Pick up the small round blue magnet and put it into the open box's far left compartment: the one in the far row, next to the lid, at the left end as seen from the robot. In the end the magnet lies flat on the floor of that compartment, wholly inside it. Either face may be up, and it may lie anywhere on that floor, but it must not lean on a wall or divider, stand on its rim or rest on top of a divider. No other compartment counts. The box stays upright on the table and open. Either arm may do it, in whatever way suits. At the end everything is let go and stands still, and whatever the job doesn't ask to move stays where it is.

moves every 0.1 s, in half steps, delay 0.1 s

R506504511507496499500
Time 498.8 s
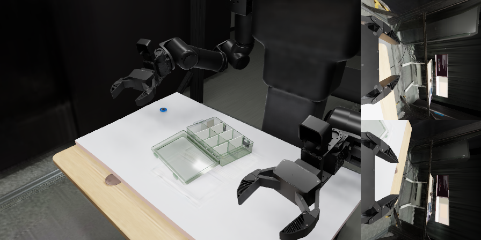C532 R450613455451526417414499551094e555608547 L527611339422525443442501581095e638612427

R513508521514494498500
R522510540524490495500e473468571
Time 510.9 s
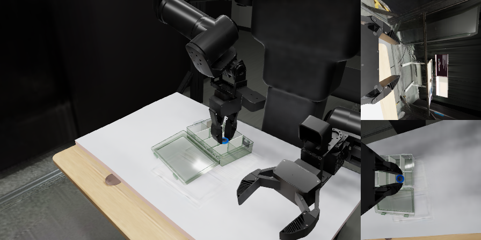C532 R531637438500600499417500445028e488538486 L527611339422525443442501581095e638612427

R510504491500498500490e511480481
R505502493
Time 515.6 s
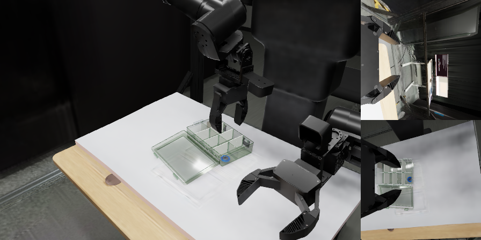C532 R533625435500600499417499444071e490526483 L527611339422525443442501581095e638612427

hold
hold
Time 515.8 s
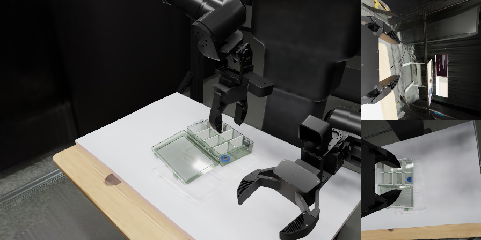C532 R533625435500600499417499444071e490526483 L527611339422525443442501581095e638612427

done
